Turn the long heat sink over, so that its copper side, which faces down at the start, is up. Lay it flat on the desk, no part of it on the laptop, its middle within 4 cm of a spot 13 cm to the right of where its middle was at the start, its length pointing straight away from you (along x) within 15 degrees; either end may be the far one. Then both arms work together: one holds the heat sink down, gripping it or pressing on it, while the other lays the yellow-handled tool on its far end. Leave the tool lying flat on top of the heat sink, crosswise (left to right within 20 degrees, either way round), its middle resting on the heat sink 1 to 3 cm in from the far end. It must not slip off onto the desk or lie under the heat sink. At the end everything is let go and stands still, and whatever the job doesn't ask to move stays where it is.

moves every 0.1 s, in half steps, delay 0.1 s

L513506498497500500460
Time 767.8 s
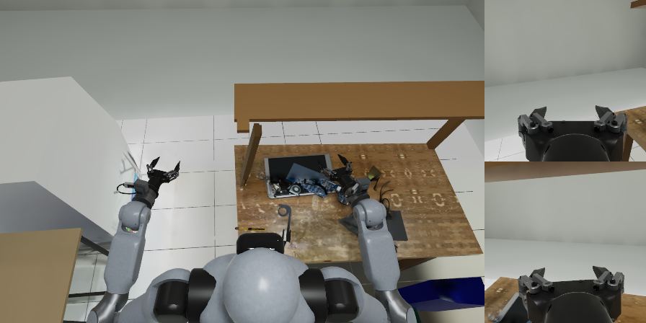C559 R589755408474525593596501527090e621766254 L424756406523529593597502476090e394762251

L525510496496500499460
L551518492491502498460e476476508
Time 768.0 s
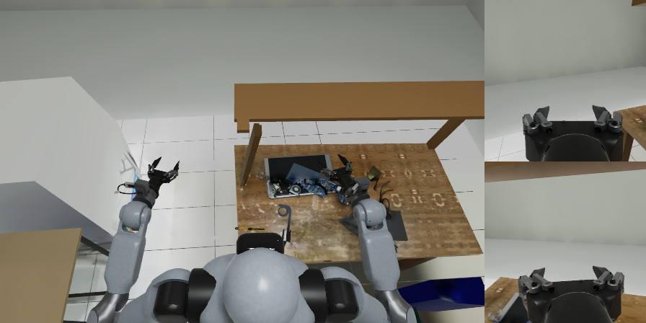C559 R589755408474525593596501527090e621766254 L425757406522530593597501476070e393762251

L566524490489502498464e468468514
L559522489489504501475
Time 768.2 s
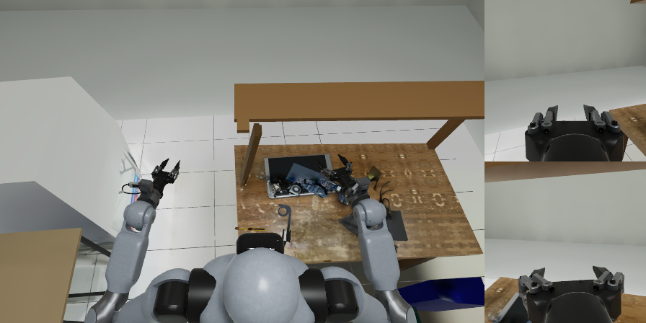C559 R589755408474525593596501527090e621766254 L429759406522533592597499477043e392760252

L560524487489504498487
L563522490489502498500e484486526
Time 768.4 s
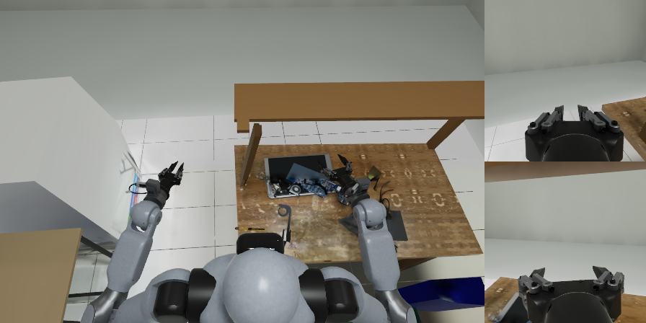C559 R589755408474525593596501527090e621766254 L435762405523537590597498476026e390759254

L577526486489504498500e479482532
L555516487492504500500
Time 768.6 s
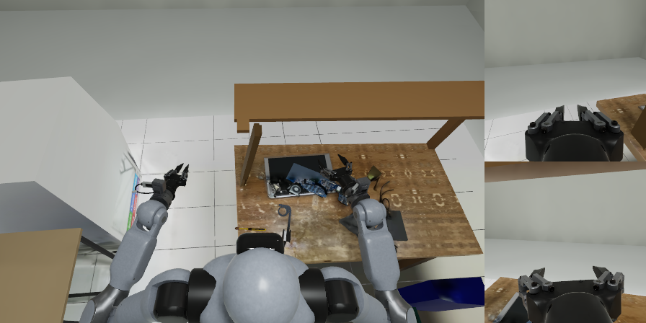C559 R589755408474525593596501527090e621766254 L441765404524540588597496476024e389758257

L556518486490504499500
L562520486489502498500e491494537
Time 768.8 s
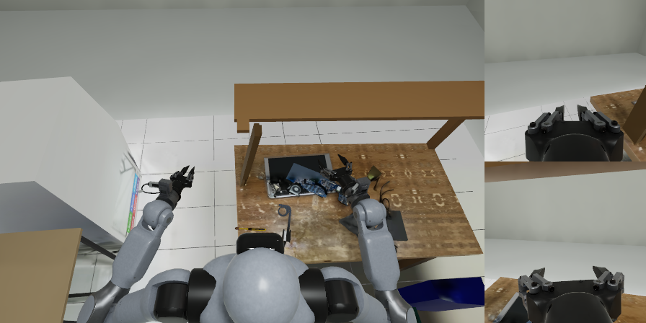C559 R589755408474525593596501527090e621766254 L446767402525544587597495475024e388757260

L577524483487504496500e483482549
L553516489492504500500
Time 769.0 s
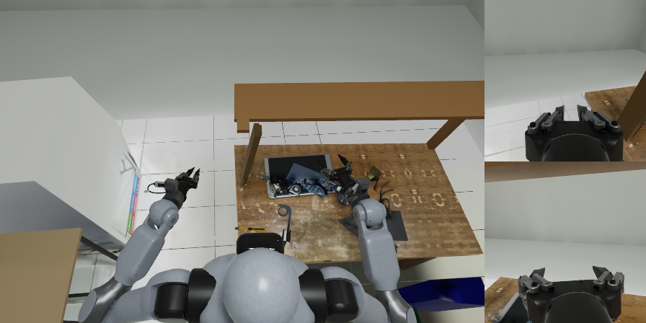C559 R589755408474525593596501527090e621766254 L452770401525547584597492475024e388757263

L555516487492504500500
L561522483489502498500e498496547
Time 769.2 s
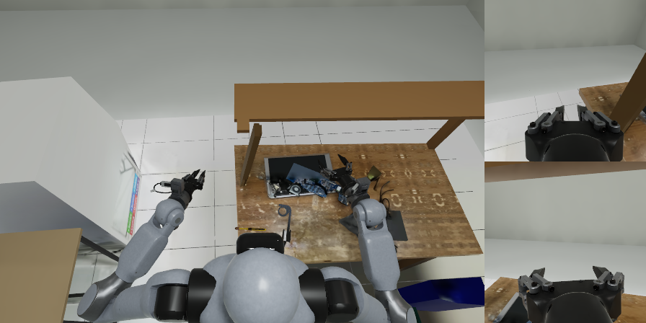C559 R589755408474525593596501527090e621766254 L457771400526550583596492475024e387756267

L575522479487504496500e499496555
L553514486492504500500
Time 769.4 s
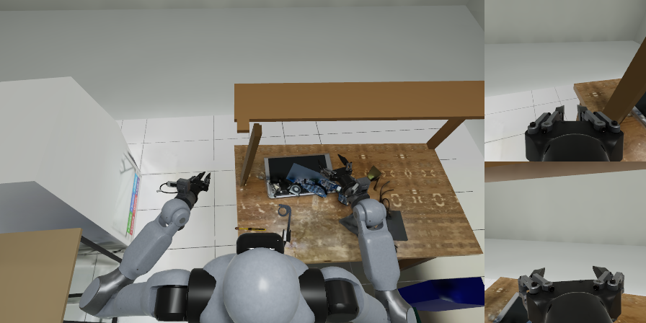C559 R589755408474525593596501527090e621766254 L464774398527554580596489475024e387757271

L555514487492504500500
L563520481489502498500e514510550
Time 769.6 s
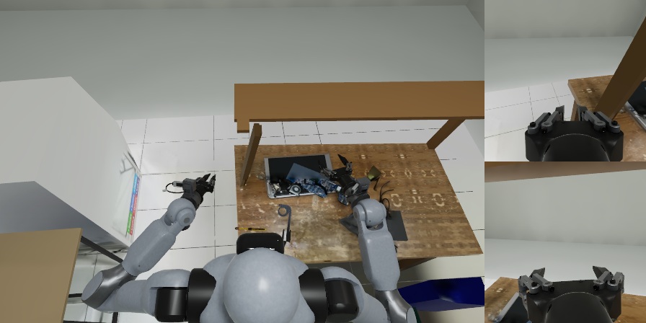C559 R589755408474525593596501527090e621766254 L468776397527556578596489474024e388757276

L574520478487502496500e518512557
L554512485491502498500
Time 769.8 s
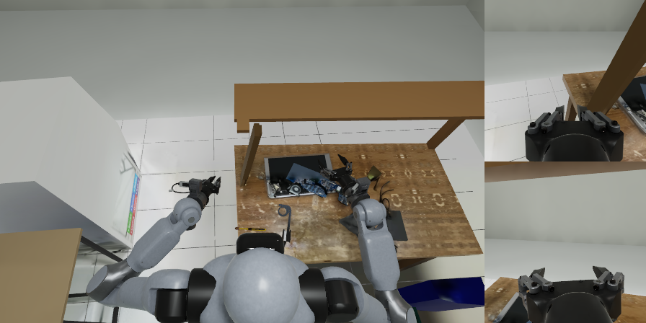C559 R589755408474525593596501527090e621766254 L475778395528560575596487475024e389759280

L556512483491504498500
L561518480489502498500e522510550
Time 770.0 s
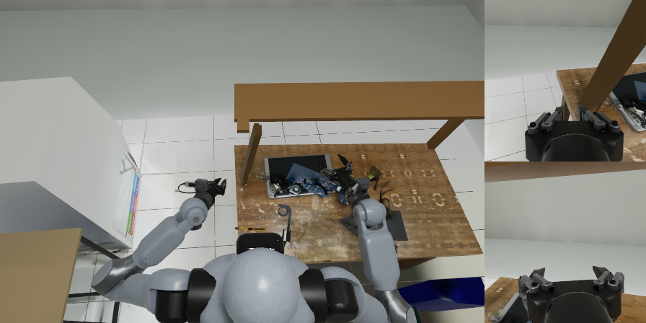C559 R589755408474525593596501527090e621766254 L480780393529562573596485475024e392760285

L572520477486502498500e526506561
L547514486492502500500
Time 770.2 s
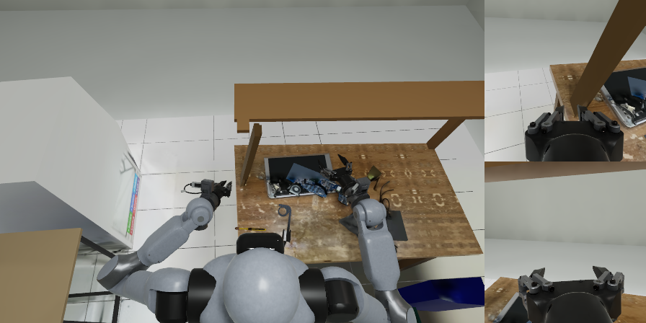C559 R589755408474525593596501527090e621766254 L486782391530565570595483475024e394762289

L552512485491504498500
L557518482489502498500e528504550
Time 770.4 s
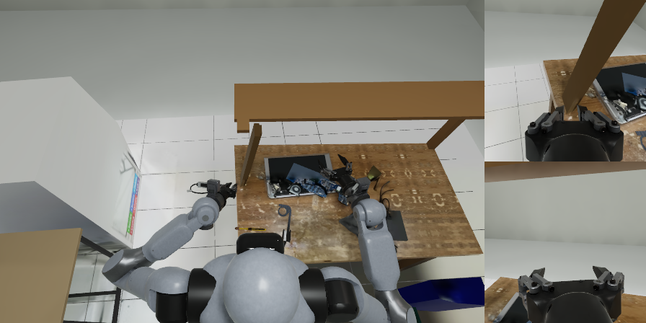C559 R589755408474525593596501527090e621766254 L491783389530567568595482475024e397763294

L571520475486502498500e532500564
L547514483492502500500
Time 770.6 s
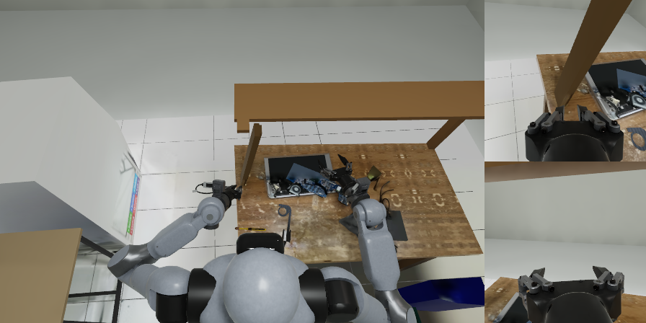C559 R589755408474525593596501527090e621766254 L498785387532570564595480476024e400764299

L549514482492502500500
L555520477487500502500e534496555
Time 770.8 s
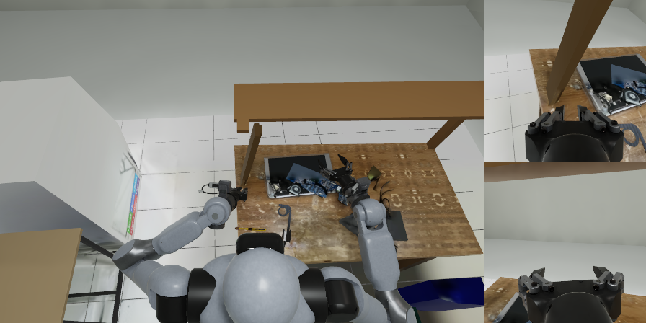C559 R589755408474525593596501527090e621766254 L503786385532572562595479475024e403764304

L571520470484502499500e540490569
L544512484490502502500
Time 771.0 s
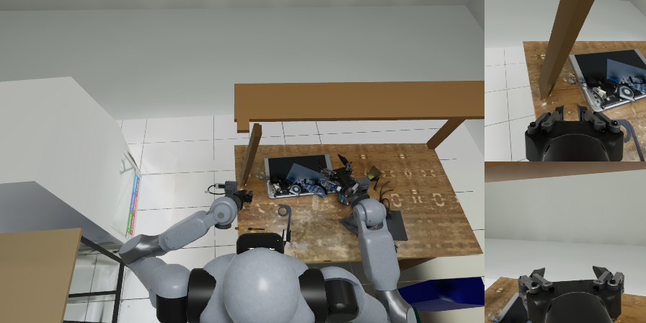C559 R589755408474525593596501527090e621766254 L509788382532575558595478477024e407764308

L543516479490502505500
L551522471485502508500e546486560
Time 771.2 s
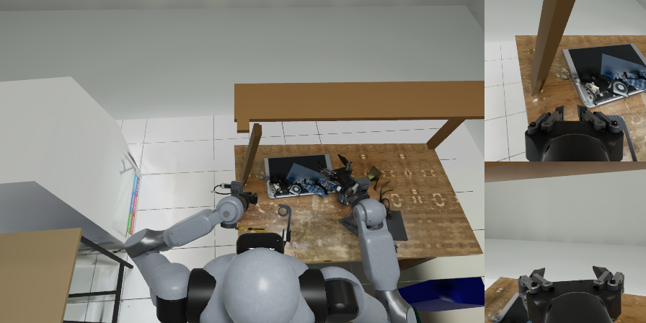C559 R589755408474525593596501527090e621766254 L513790380531577555595478477024e411764313

L565526461482502508500e544460583
L539516481490502508500
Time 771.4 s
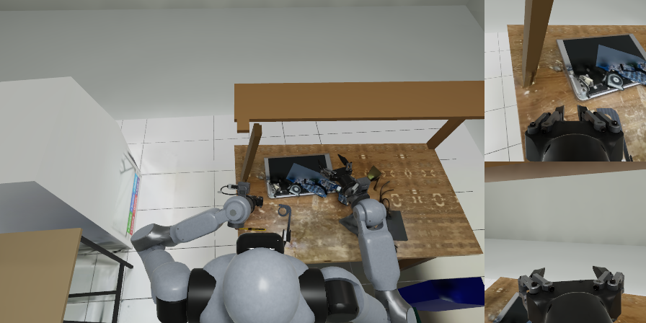C559 R589755408474525593596501527090e621766254 L519792376530582549595478478024e415762319

L540518477489502509500
L546522467485502511500e533406597
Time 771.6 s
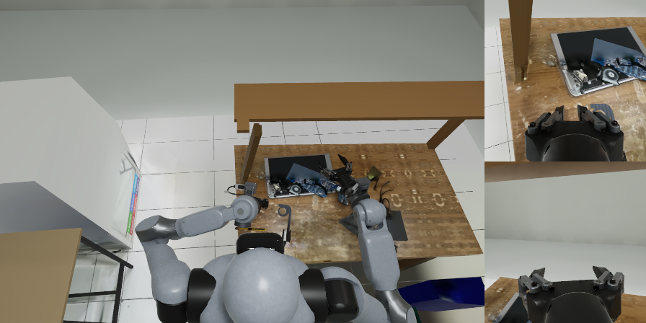C559 R589755408474525593596501527090e621766254 L524794373529584546595479478024e418757327

L552520466485504513500e553398599
L533516481491502510500
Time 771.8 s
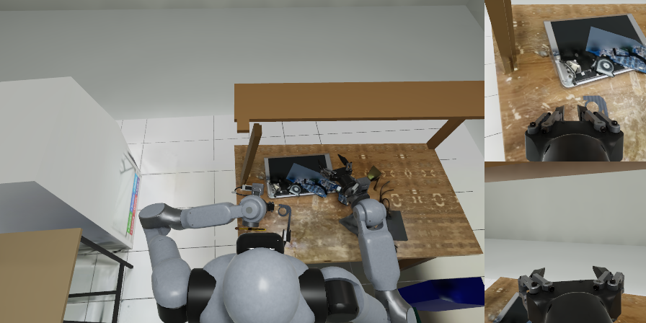C559 R589755408474525593596501527090e621766254 L529796369526588540596481479024e422749335

L536516478491502510500
L545522465484502512500e569444552
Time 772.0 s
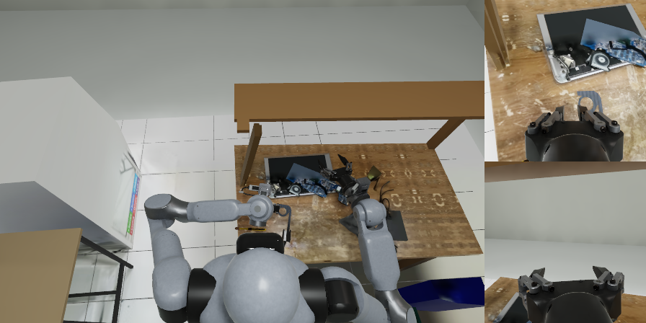C559 R589755408474525593596501527090e621766254 L533798367523590536596484479024e427743342

L555518463484502512500e581436554
L536512481491500510500
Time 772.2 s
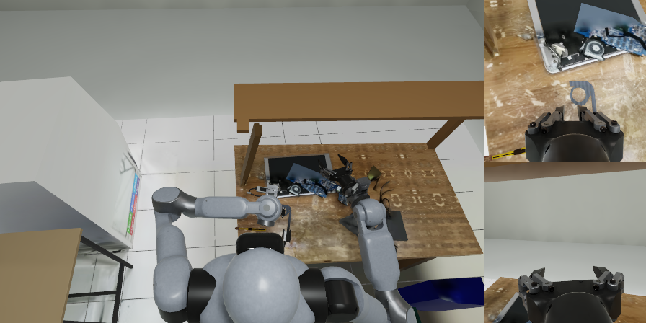C559 R589755408474525593596501527090e621766254 L538800362520593530597486479024e434739346

L530512481490500508500
L527514479488500508500e546464520
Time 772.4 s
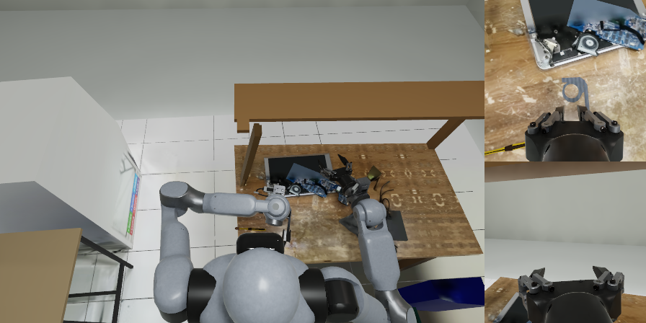C559 R589755408474525593596501527090e621766254 L542801360517595526597488479024e440735349

L527510482490500508500e545452525
L519506493496500507500
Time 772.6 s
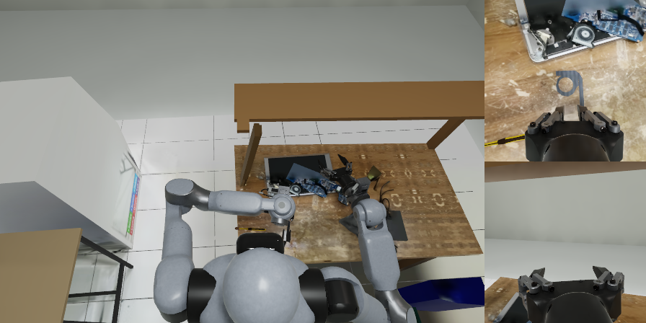C559 R589755408474525593596501527090e621766254 L545803357515596522597490479024e445732351

L517506491496500504500
L514506491494500503500e522462512
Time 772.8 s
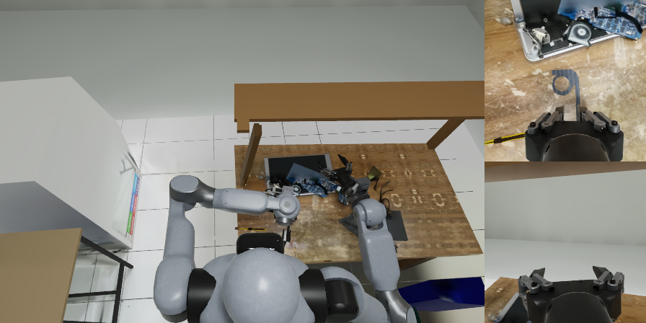C559 R589755408474525593596501527090e621766254 L547803356513597520597491479024e449729353

L510506492e520454513
L507502501499500504500
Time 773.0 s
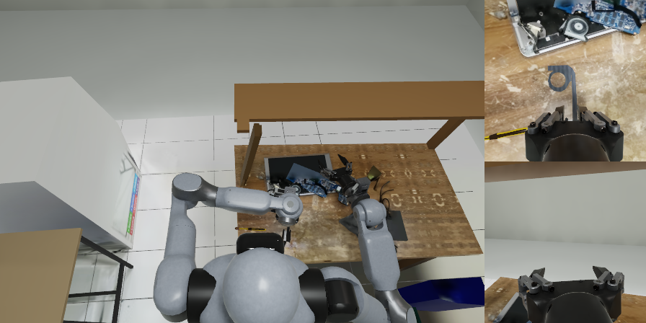C559 R589755408474525593596501527090e621766254 L549804354513598518597491479024e451726353

L508504494
L511504494497500503500
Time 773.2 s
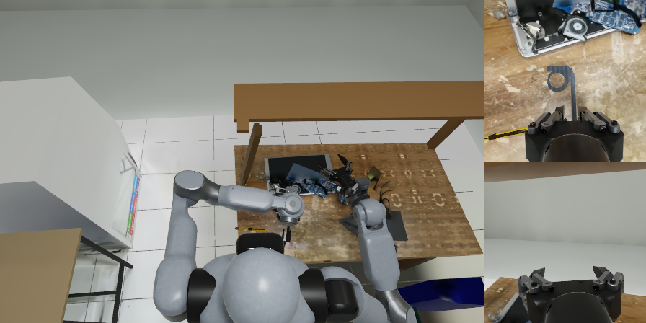C559 R589755408474525593596501527090e621766254 L549804354511598517597492479024e453724354

L507504493e514484505
L503502497e507484504
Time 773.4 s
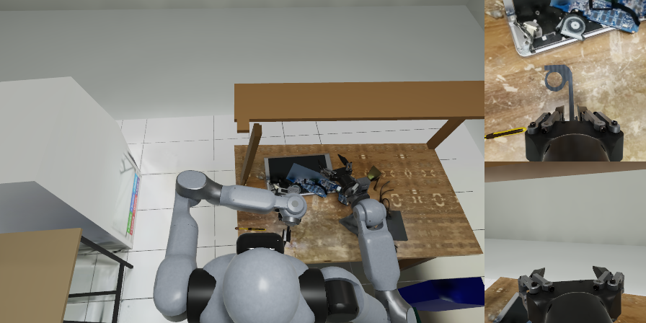C559 R589755408474525593596501527090e621766254 L550804353511598516598493479024e454723354

hold
hold
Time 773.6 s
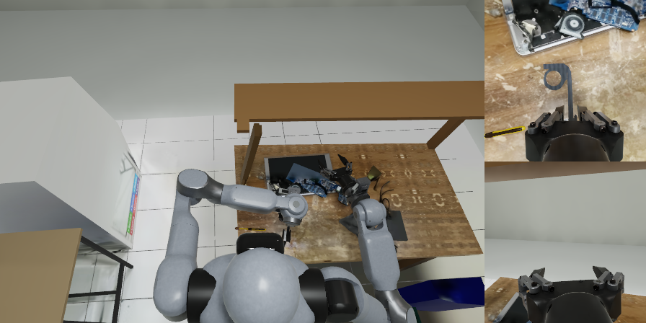C559 R589755408474525593596501527090e621766254 L551804353510598516598493479024e455722355

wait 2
L501508499
L503516497
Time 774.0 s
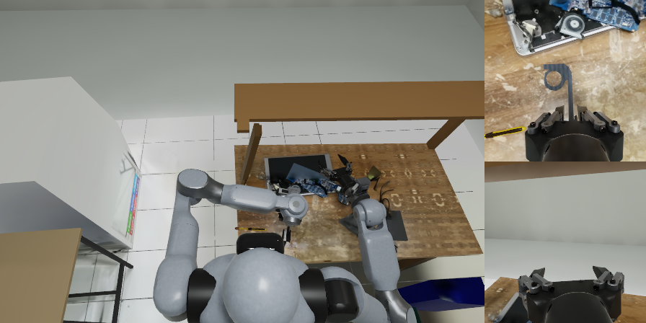C559 R589755408474525593596501527090e621766254 L551804353510598516598493479024e455722355

Re531466493 L504530496
Re541454491 L505540494497498500500
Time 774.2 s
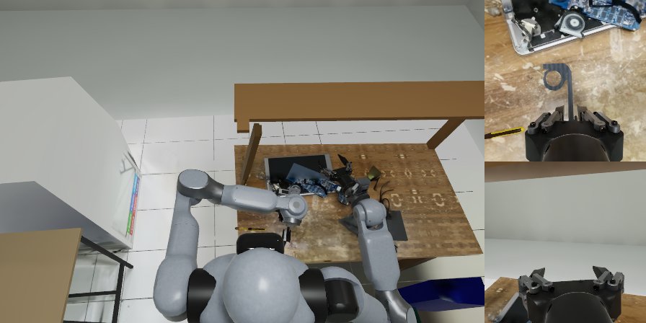C559 R589755408474525593596502527090e622765253 L551806353510598516598493479024e455723354

R499506499 L503538494
L501530499
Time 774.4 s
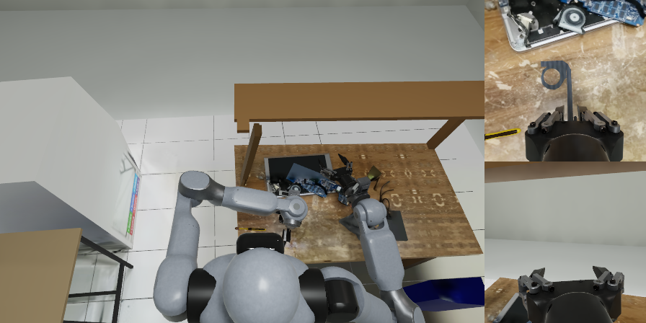C559 R590755408474525593596501527090e625762253 L551810352510598515598493480024e456725354

Re534458495 L501518499
Re542446495 L500512497
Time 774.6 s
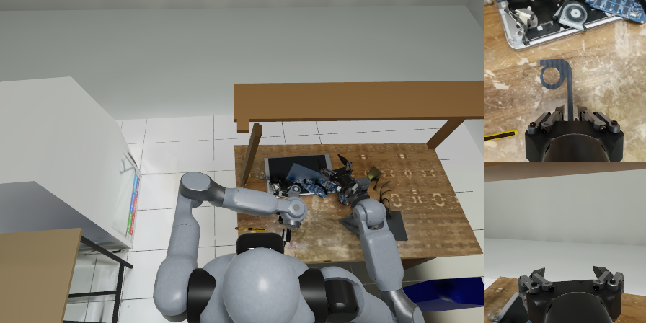C559 R589755408474525593596502527090e626761253 L551813352510598515598493480024e456726354

L501506499
L501506499
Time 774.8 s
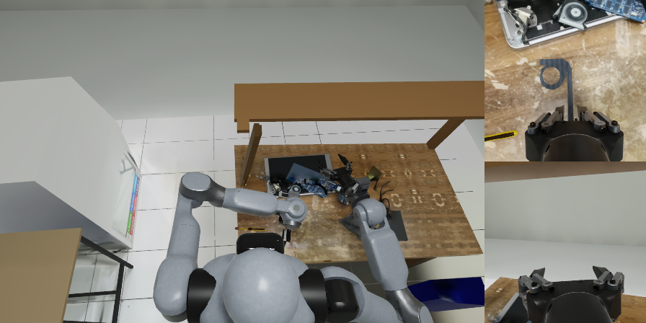C559 R589755408474525593596501527090e629757252 L551813352510598515598493480024e456726354

L500506497500498500475
L499506499500498500475
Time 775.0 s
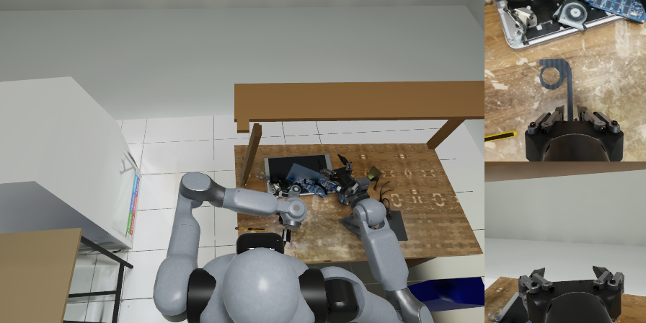C559 R589755408474525593596501527090e629756252 L552813352510598515598493480020e456726354

L500504497500500500485
L500502497500500500490
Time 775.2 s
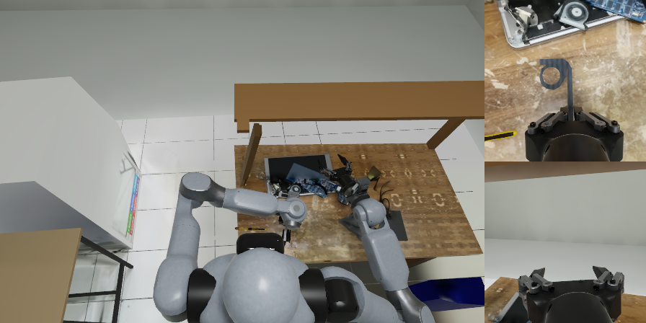C559 R589755408474525593596501527090e630756252 L551813352510598516598493481010e456726354

L500502497500500500490
L500502497500500500490
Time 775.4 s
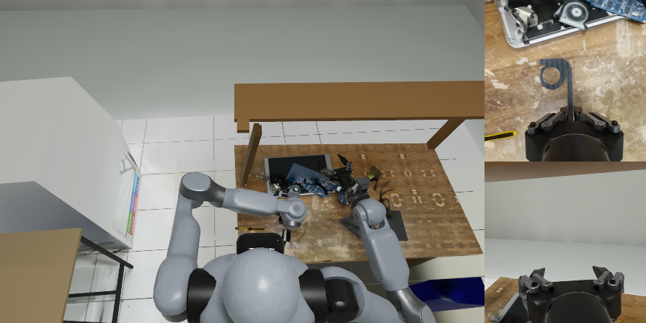C559 R589755408474525593596501527090e630755252 L551813352510598516598493481010e456726354

hold
hold
R497506497497498503461 L500492497
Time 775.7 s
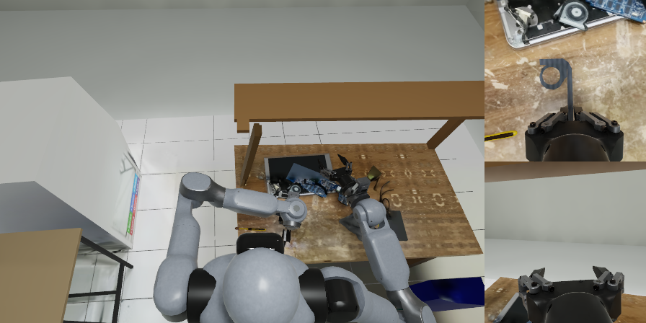C559 R589755408474525593596501527090e630755252 L552813352510598516598493481010e456726354

R493512493496498504461 L499484499
R485524487492496509470 L497470500500500492490
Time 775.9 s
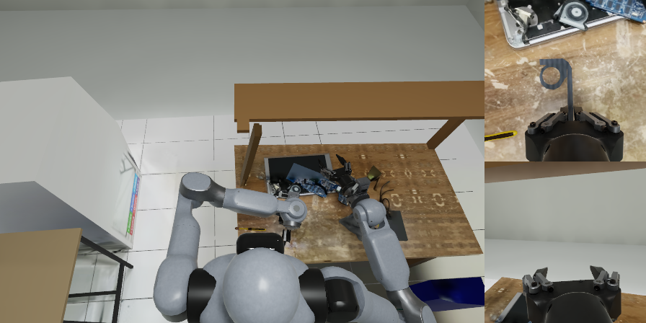C559 R589756408473526593596503527071e630755252 L551813352510598515598493481010e456726354

R476534481488494516490e515472489 L496460504498500482490
R466544472484492521500e521466486 L490462508496498472490
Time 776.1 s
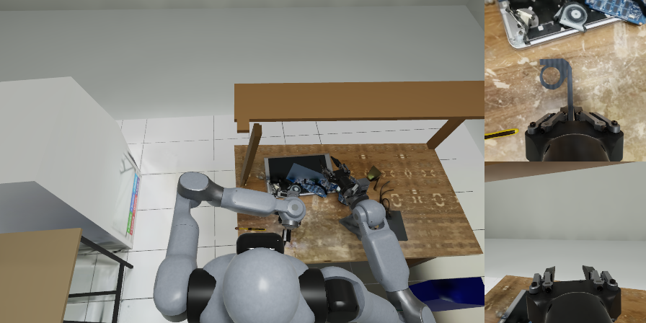C559 R586758406470527591595508529052e631754251 L551810352514598515598489481010e453726354

R464556468481490521500 L489468506493498466490
R475540477487494515500 L489482501496500478490
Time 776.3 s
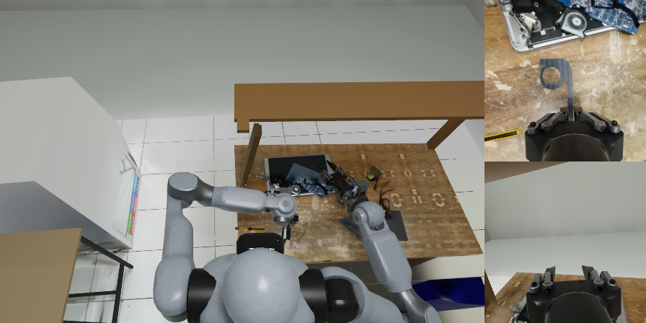C559 R583762403465530589593517531051e632751250 L550807353524596513596478482010e444726353

R475538477487494515500 L490484502496500478490e429530474
R463542469483490522500e515474492 L496478499496500469490e414542460
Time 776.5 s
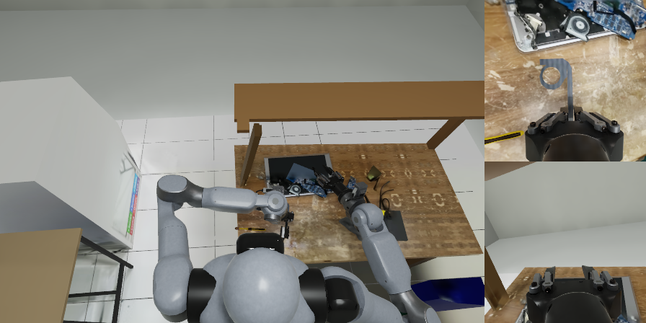C559 R580766401461532586592523533051e632751249 L549806354532594512594471482010e436728350

R469538472485492519500e521464495 L488484505495496476490
R473538470485492516500 L490480499493500475490
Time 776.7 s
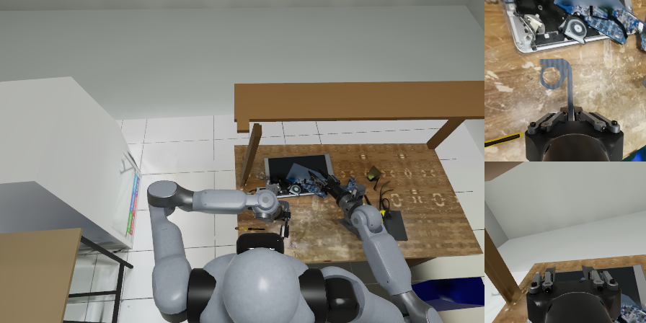C559 R576770398456533583588533534051e633749248 L548804354541591511591461484010e428731347

R461540462483490522500 L492474503494500468490
R472534472485494516500 L485484508496496478490e437532454
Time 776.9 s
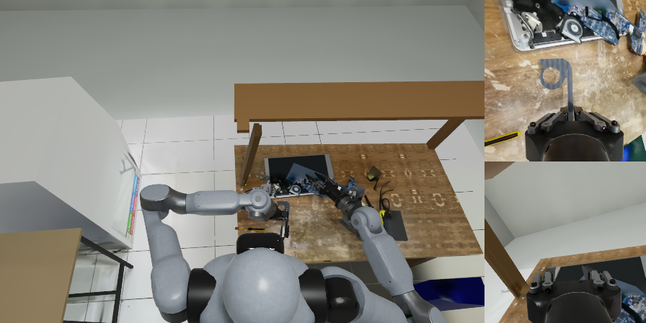C559 R572773394451534580585540535051e634747248 L548802354550586508586452484010e422733343

R470530470484494518500e516472501 L490484502496498475490e444534449
R460532461481490524500e520464502 L493476502494500465490
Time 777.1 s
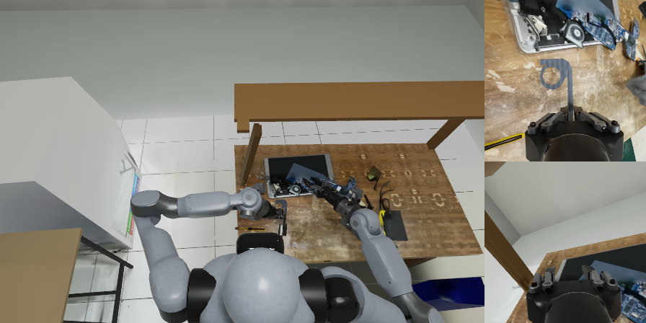C559 R569776392447535577581547534051e634747247 L547801355557582507582444486010e414736338

R473530467487492515500 L485486508495498479490
R473526467487492518500 L489484506495498476490
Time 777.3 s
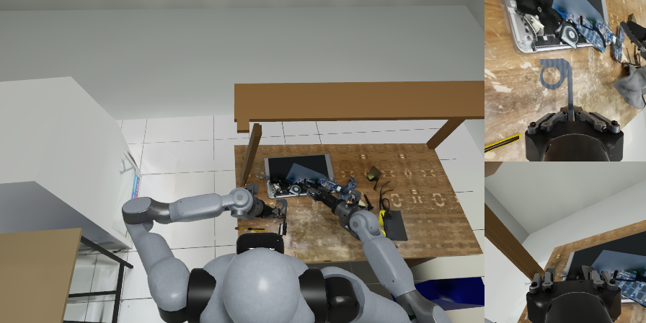C559 R565779388442535573576555534051e636743247 L545799355565576506575436487010e408738333

R461524457482490526500e512478505 L492472506494498465490
R474524469485492516500e516470509 L481490509495496479490
